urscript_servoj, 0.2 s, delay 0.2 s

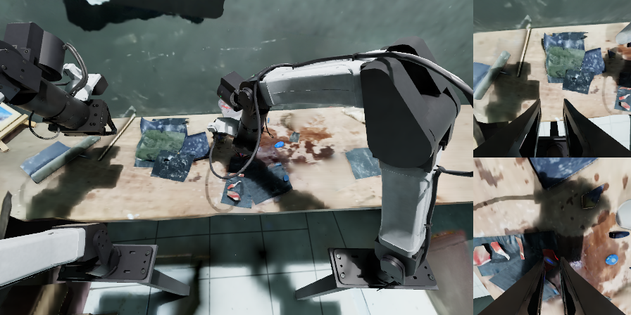R joints 45 117 87 -50 -3 -33, 294 -3 49, 8 17 -98, 98 -22 4, 25. L joints 3 65 62 -64 2 3, 251 319 191, 40 -1 -91, -1 -100 1, 34. Camera -90 -9 559, 58 4 -81, 2 -100 -3
servoj([0.7863, 2.0474, 1.5196, -0.8687, -0.0592, -0.5674]) # right
rq_move(191) # right
servoj([0.0570, 1.1282, 1.0865, -1.1166, 0.0334, 0.0554]) # left
rq_move(167) # left

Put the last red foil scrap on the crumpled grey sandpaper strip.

servoj([0.7938, 2.0940, 1.4911, -0.8378, -0.0907, -0.5804]) # right
rq_move(207) # right
rq_move(165) # left
